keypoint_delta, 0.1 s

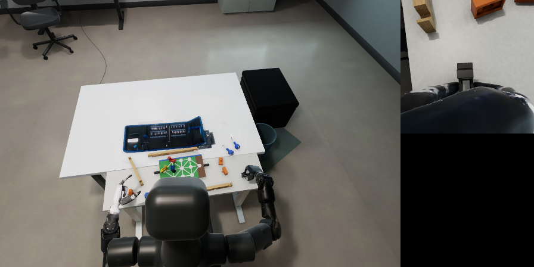R 297 1209 527, -50 87 0, 4 2 100, 14, tips -33 90 167, -35 131 177, -33 94 115, -52 94 112, -70 99 108. L -317 1050 401, 82 5 57, -54 -25 80, 86, tips 2 72 166, 4 172 177, 14 99 111, 32 102 111, 50 107 111. Camera 1237, 1 82 57, 100 -2 0

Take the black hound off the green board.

R503499499501502510501501494 L500500500502501496498499504
